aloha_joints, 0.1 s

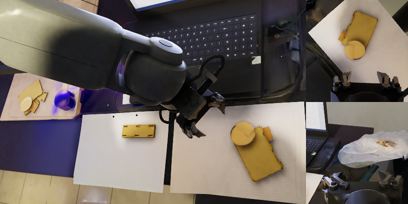R joints 44 -62 -106 138 40 -21 -18, 296 -342 177, 78 20 -59, 25 -97 1, 89. L joints 138 81 -70 -108 -46 32 26, 307 30 48, -5 -4 -100, -80 60 2, 66. Camera 150 -208 716, 26 50 -83, 15 -87 -48
[2.409, 1.405, -1.217, -1.888, -0.803, 0.563, 0.461, 0.74, 0.771, -1.085, -1.846, 2.400, 0.696, -0.362, -0.306, 1.00]

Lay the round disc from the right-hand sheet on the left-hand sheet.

[2.474, 1.463, -1.318, -1.835, -0.774, 0.602, 0.506, 0.74, 0.771, -1.085, -1.846, 2.400, 0.696, -0.362, -0.306, 1.00]
